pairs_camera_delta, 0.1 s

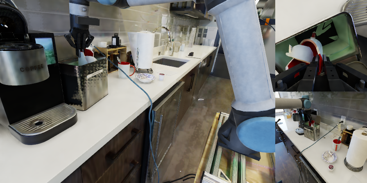R -263 -177 685, -16 87 46, -69 23 -68, 7. Camera 378, 6 -91 -41

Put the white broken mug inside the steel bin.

position x=-3 y=+25 z=+10 rotation rx=-0.3 ry=+0.4 rz=-0.8 grip=-7
